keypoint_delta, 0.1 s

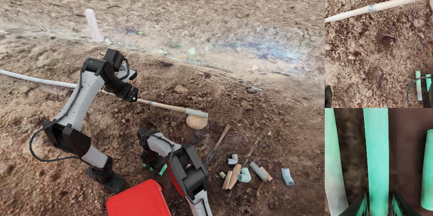R -49 886 394, -4 100 -5, 83 0 -55, 28. L -162 584 598, 23 89 39, 86 1 -51, 98. Camera 1254, 0 75 66, 100 0 0

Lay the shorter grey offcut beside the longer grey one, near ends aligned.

R494469510504499497497499502 L500500500504499497497500502
